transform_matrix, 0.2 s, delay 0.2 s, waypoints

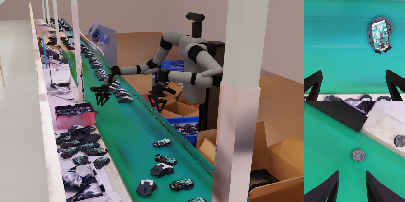R 539 -314 63, 37 16 -91, 48 -87 4, 37. L 314 191 186, 2 1 -100, -2 100 1, 89. Camera 916 1763 842, -32 -88 -34, -94 34 0
right matrix: 0.792 0.483 0.374 0.539 0.457 -0.875 0.161 -0.314 0.405 0.043 -0.913 0.063; gripper: 0.037
left matrix: -1.000 -0.024 0.018 0.314 -0.024 1.000 0.012 0.191 -0.018 0.012 -1.000 0.186; gripper: 0.089

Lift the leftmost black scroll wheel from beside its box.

right matrix: 0.826 0.403 0.394 0.546 0.379 -0.915 0.140 -0.315 0.416 0.033 -0.909 0.056
